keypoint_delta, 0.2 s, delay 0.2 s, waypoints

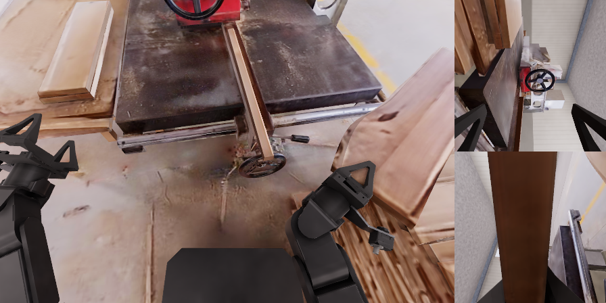R 268 356 166, 78 -9 62, 8 100 4, 20. L -388 371 263, 4 -1 100, 0 -100 -1, 99. Base. Camera 481, 0 87 50, 100 0 0

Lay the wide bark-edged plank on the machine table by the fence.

R468490498483524522480483521 L500500500500496502499505500 B500500500
